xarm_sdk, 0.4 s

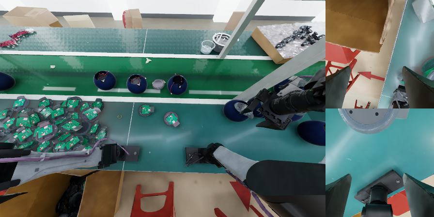R 163 -381 767, 19 -13 -97, -66 -75 -3, 76. L -103 533 695, -24 3 -97, 97 10 -23, 76. Camera 35 1 1145, 39 1 -92, 3 -100 0
right.set_servo_cartesian([162.6, -380.6, 766.8, -178.5, -13.0, -42.0])
right.set_gripper_position(738)
left.set_servo_cartesian([-102.5, 533.3, 694.5, -166.6, -3.0, 95.0])
left.set_gripper_position(743)

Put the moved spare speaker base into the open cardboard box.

right.set_servo_cartesian([150.7, -382.1, 757.6, -180.2, -11.3, -44.5])
right.set_gripper_position(747)
left.set_servo_cartesian([53.7, 504.3, 716.1, -172.2, -4.6, 53.2])
left.set_gripper_position(742)
